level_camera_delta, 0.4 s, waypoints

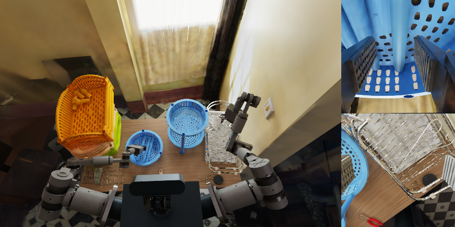R 344 1122 573, -1 100 -2, 74 0 -67, 81. L -267 1403 551, 11 87 49, -98 1 20, 38. Camera 1464, -2 86 52, 100 3 0

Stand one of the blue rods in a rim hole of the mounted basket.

R500500500 L494538503500500500501
